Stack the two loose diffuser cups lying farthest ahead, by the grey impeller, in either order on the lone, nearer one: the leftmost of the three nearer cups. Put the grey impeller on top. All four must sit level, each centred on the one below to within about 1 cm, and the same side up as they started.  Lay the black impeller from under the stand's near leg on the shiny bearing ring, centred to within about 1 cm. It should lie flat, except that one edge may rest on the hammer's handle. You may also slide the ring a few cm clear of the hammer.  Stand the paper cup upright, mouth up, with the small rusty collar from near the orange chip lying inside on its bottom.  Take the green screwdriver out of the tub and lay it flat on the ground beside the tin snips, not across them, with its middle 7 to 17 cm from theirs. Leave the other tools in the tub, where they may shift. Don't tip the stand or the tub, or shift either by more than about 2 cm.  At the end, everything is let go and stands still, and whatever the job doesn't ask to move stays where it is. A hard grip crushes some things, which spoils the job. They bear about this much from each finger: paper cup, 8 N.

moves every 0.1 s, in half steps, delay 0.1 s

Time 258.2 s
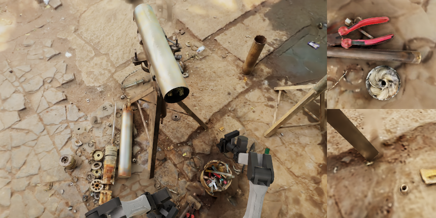C562 R591839364461563567591516538040 L497814263541587471441500419074

R516464559473546471484
R518470551472546473495
R515482541475542476495
R512498529476538479506
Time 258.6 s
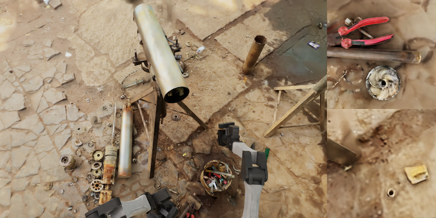C562 R591837370484581557598508517022 L497814263541587471441500419074

R510514513478530484500
R506518507481524488500
R505508509492516492500
R501498513500510496500
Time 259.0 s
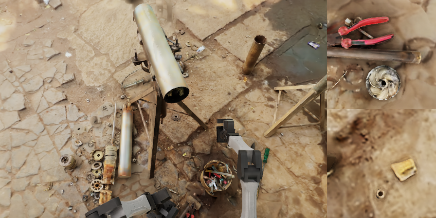C562 R593839371499589546600501502025 L497814263541587471441500419074

R497494512
R495494513
R492496509
R492496509
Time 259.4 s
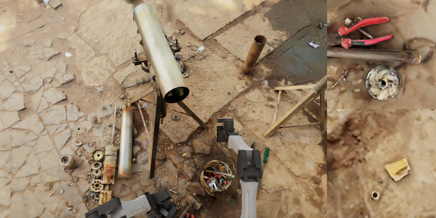C562 R593838372501588547600500499025 L497814263541587471441500419074

R491498505
R495500502
hold
hold
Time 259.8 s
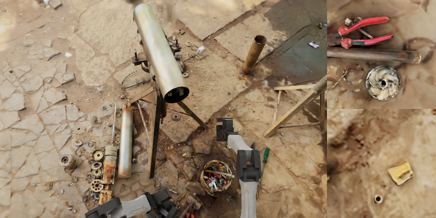C562 R592838372501588547600500499025 L497814263541587471441500419074

hold
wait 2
R502502520
R503504540
R503508554
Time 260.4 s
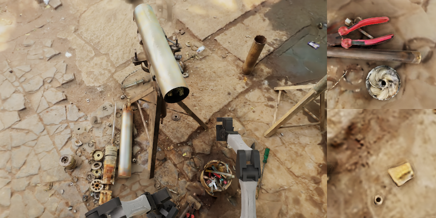C562 R592839375501589546600500499025 L497814263541587471441500419074

R505508550
R504506536
R504512526
R506514518
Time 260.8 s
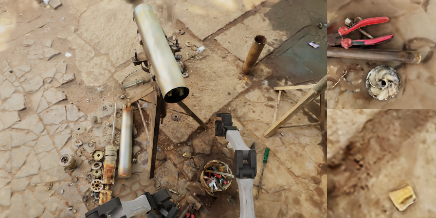C562 R592840382501589547600500499025 L497814263541587471441500419074

R505516513
R505518504
R506518502
R506514500
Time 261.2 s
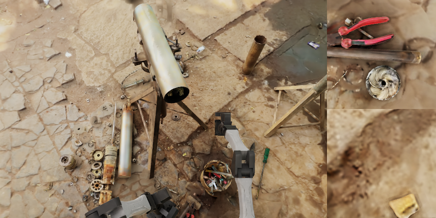C562 R592843383501589546600500499025 L497814263541587471441500419074

R506514502
R506514502
R505512504
R505508504
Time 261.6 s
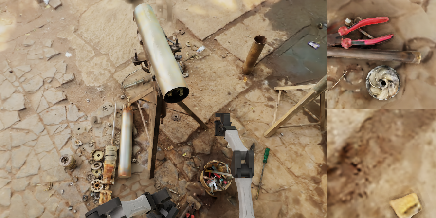C562 R592845383501589546600500499025 L497814263541587471441500419074

R506502507
R506500507
R505500504
R505500504
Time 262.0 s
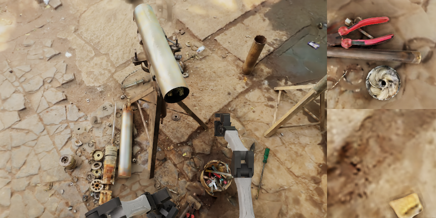C562 R592845383501589546600500499025 L497814263541587471441500419074

R504502502
hold
hold
hold
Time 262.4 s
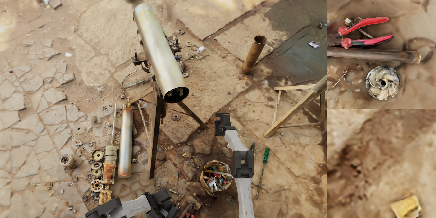C562 R592845384501588547600500499025 L497814263541587471441500419074

R501502498500500500483
R502502496500500500483
R502504496497500501495
R501504492
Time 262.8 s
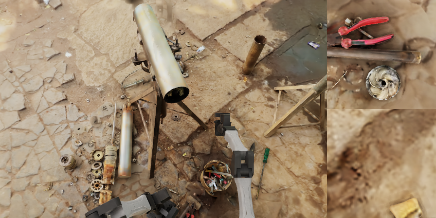C562 R592845385501588548600500499010 L497814263541587471441500419074

R500504494
R502502496
R502502496
R502502496
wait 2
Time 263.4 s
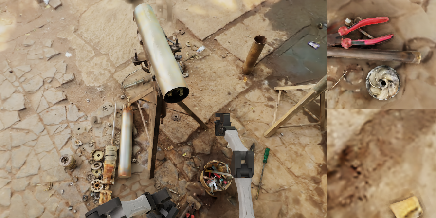C562 R592845384501588547600500499010 L497814263541587471441500419074

hold
R501486498
R501470498
R502452496
R500434494
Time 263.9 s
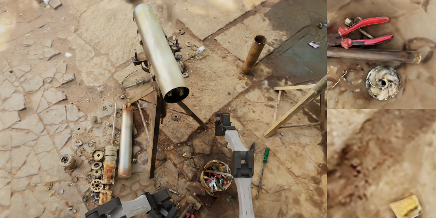C562 R593845383501589545600500499010 L497814263541587471441500419074

R501416498
R499396508509498499500
R509382504512500498500
R519370491513502499500
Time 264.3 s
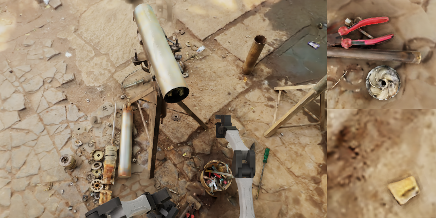C562 R593843377501592540600500499010 L497814263541587471441500419074

R539386464511504500500
R553408442507506499500
R561428424503506499500
R557440418502504501500
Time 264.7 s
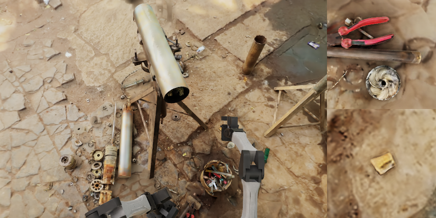C562 R599833367502593538600499495010 L497814263541587471441500419074

R545442430504502500500
R538440446506500500500
R525438472509498499500
R519440486512496498500
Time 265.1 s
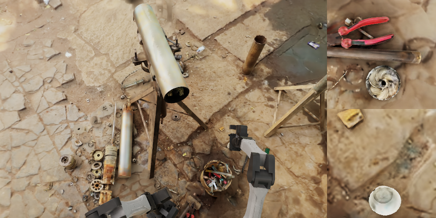C562 R608832351503595531600499491010 L497814263541587471441500419074

R509444504513496499500
R503450514513496499500
R500452522516496498500
R498452521516496498500
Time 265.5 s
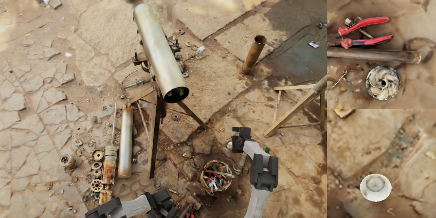C562 R610831348503595531600500491010 L497814263541587471441500419074

R499452519513496499500
R498450521513496499500
R499454523513498499500
R499468517509498499500
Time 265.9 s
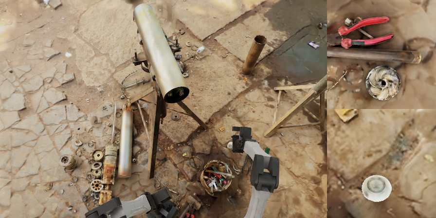C562 R610826350503594535600500492010 L497814263541587471441500419074

R498488506
R497502497
R498506495
R498506495
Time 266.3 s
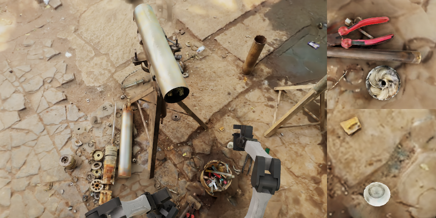C562 R610824351503593537600500492010 L497814263541587471441500419074

R499506497
R499504497
R499504497
R501504498
R501504498
R501504498
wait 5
R501518524
R504532547
R506532552
R505538545
R503536540
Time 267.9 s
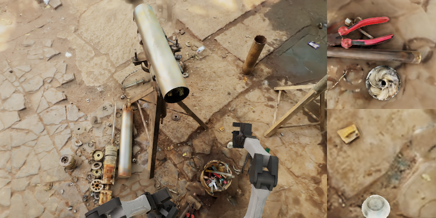C562 R611828356503593536600500492010 L497814263541587471441500419074

R504536543
R500538530
R499536519
R497530512
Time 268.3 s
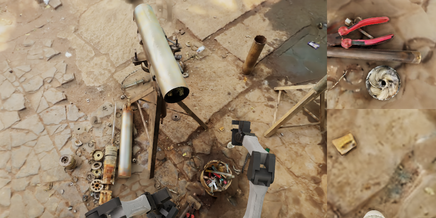C562 R612832361503593536600500492010 L497814263541587471441500419074

R498526510
R496524514
R498522514
R498524514
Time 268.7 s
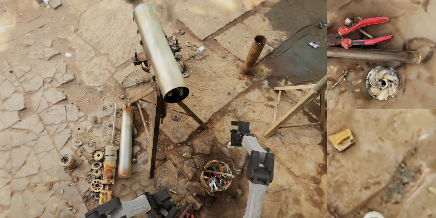C562 R612835361503594535600500492009 L497814263541587471441500419074

R496526514
R499526513
R497520512
R497514512
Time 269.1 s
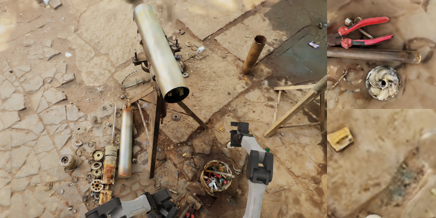C562 R612838360503594535600500492009 L497814263541587471441500419074

R498512514
R498510514
R498510514
R497510507
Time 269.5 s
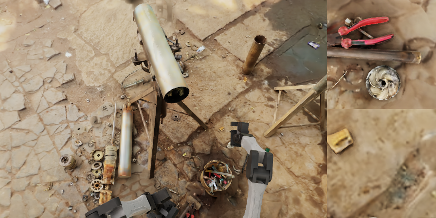C562 R612839362503593536600500492009 L497814263541587471441500419074

R497506503
R497502503
hold
hold
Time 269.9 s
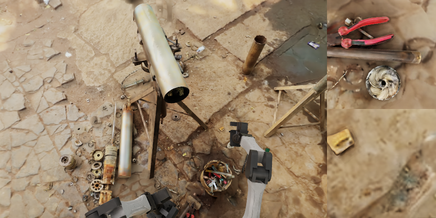C562 R611839362503593536600500493009 L497814263541587471441500419074

hold
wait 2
R501502498501500498507
R501502498501500498507
R500502496500500500505
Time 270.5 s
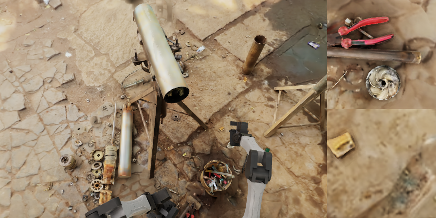C562 R611839363503593538600500493016 L497814263541587471441500419074

R499502493
R499502493
R499502491
R500494494
R500482496
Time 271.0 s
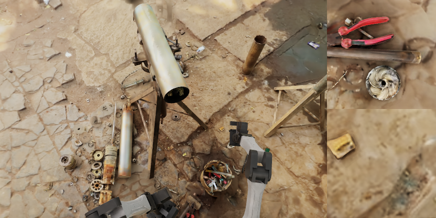C562 R611840363503593537600500493016 L497814263541587471441500419074

R501468503
R500458504
R502440512
R503420519507500499500
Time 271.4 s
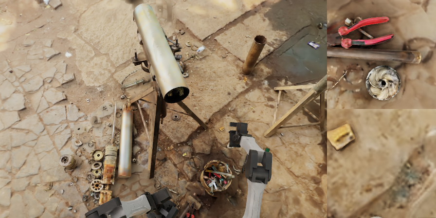C562 R611840360502595533600500493016 L497814263541587471441500419074

R503394519510500498500
R504368521514500497500
R504354495514500497523
R502354464512500498523
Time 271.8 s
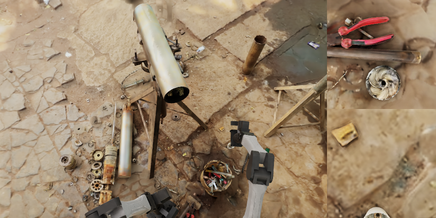C562 R611831359502595533600500493021 L497814263541587471441500419074

R499364436509500499534
R501372426507500499519
R503408451507500499511
R505438483507500499500
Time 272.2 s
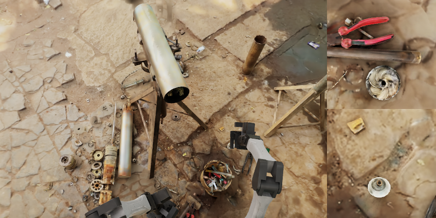C562 R609811348502594535600500493061 L497814263541587471441500419074

R509466499
R508478497
R508478497
R508478497
R510478498
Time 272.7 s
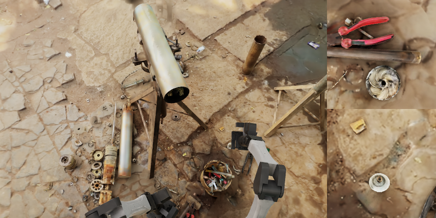C562 R609810347503594535600500492060 L497814263541587471441500419074

R507478503
R505482504
R502492501
hold
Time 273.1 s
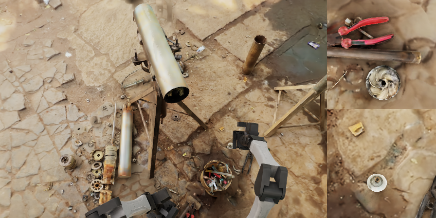C562 R610807348503593537600500492060 L497814263541587471441500419074

hold
hold
hold
hold
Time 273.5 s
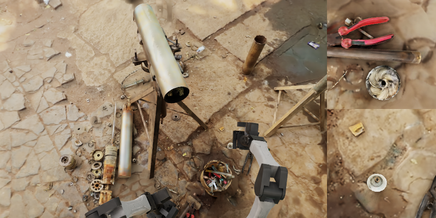C562 R610807348503593537600500493060 L497814263541587471441500419074

hold
hold
hold
hold
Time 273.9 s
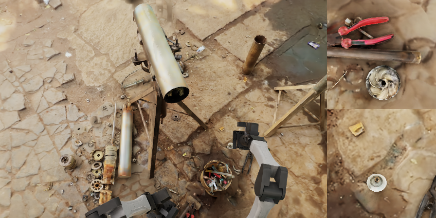C562 R610807347503593537600500493060 L497814263541587471441500419074

hold
hold
hold
hold
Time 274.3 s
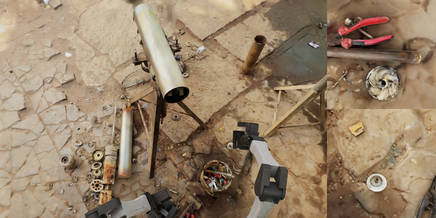C562 R610807347503593537600500492060 L497814263541587471441500419074

done
